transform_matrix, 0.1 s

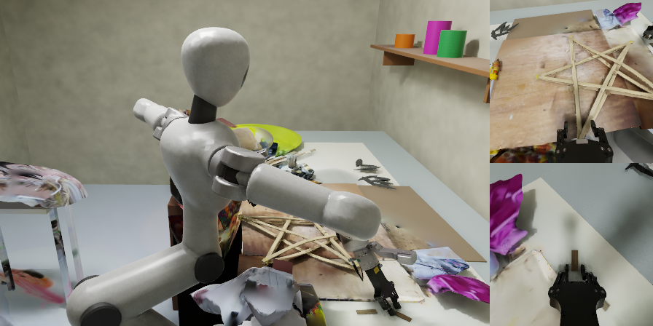R 415 -435 8, 21 -58 -79, -94 -33 -1, 30. L 320 220 110, 43 -31 -85, -57 -82 1, 59. Camera -434 -1036 818, 46 82 -35, 87 -49 0
right matrix: 0.254 -0.945 0.206 0.415 -0.746 -0.327 -0.580 -0.435 0.616 -0.006 -0.788 0.008; gripper: 0.030
left matrix: 0.696 -0.572 0.434 0.320 -0.482 -0.820 -0.308 0.220 0.532 0.005 -0.847 0.110; gripper: 0.059

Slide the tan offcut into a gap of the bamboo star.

right matrix: 0.257 -0.945 0.204 0.414 -0.746 -0.328 -0.579 -0.435 0.614 -0.003 -0.789 0.001
left matrix: 0.696 -0.572 0.435 0.320 -0.482 -0.821 -0.308 0.220 0.533 0.004 -0.846 0.110; gripper: 0.060
